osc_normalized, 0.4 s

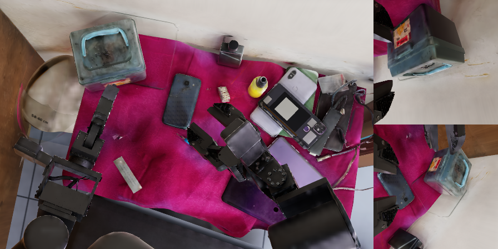R 356 25 139, 39 68 -62, 87 -49 2, 36. L 356 229 95, 97 -1 -25, 24 -21 95, 62. Camera 200 9 1060, 14 5 -99, 32 -95 0

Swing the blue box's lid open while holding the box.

[0.029, 0.067, -0.007, 0.002, -0.004, 0.052, 0.16, 0.030, -0.002, -0.023, -0.100, -0.048, 0.070, -0.50]
